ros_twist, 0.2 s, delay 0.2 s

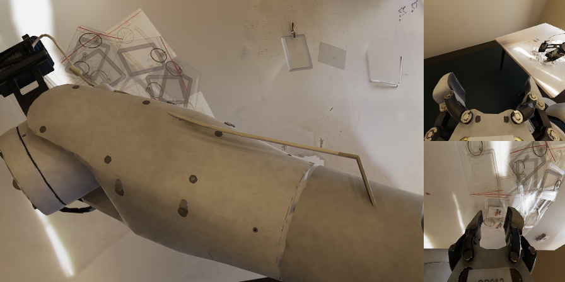R 436 -69 46, 26 -11 -96, 49 -84 23, 47. L 355 434 306, 88 -40 -26, -41 -91 1, 126. Camera 298 2 708, 18 -35 -92, -6 -94 35

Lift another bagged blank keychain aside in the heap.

right_twist: {linear: {x: 0.066, y: 0.040, z: -0.067}, angular: {x: 0.25, y: 0.39, z: -0.03}}
right_gripper: {position: 0.035}
left_twist: {linear: {x: 0.000, y: 0.000, z: 0.000}, angular: {x: 0.00, y: 0.00, z: 0.00}}
left_gripper: {position: 0.126}
